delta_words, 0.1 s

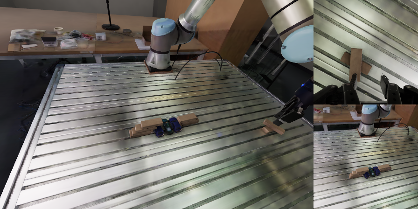R 528 336 298, -1 100 0, -69 -1 -72, 45. Camera 415, 9 72 69, 99 -12 0

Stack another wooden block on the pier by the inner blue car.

R right 33 down 11 away 5 cw 4
